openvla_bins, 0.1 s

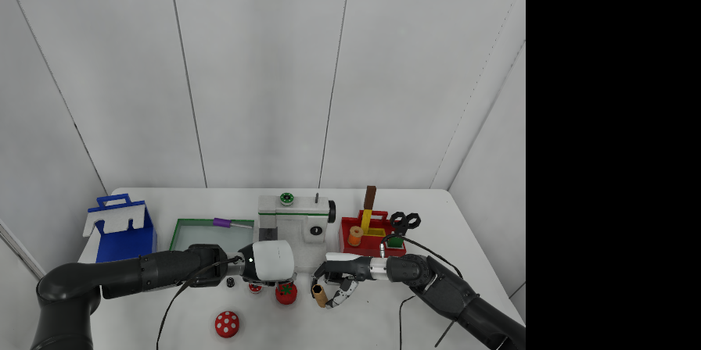R 144 304 793, -62 75 -23, -68 -36 64, 25, tips -59 129 173, -54 178 166, -41 122 106, -59 127 97, -85 124 93. L 34 266 807, 9 54 83, 99 -14 -2, 8, tips -6 138 181, -6 165 177, 5 124 115, 24 130 113, 45 130 116. Camera 828, -1 -74 -67

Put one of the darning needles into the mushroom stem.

128 128 128 128 128 128 0 128 128 128 128 128 128 128 128 128 128 128 128 128 128 128 129 127 127 129 129 128 0 128 128 128 128 128 128 128 128 128 128 128 128 128 128 128
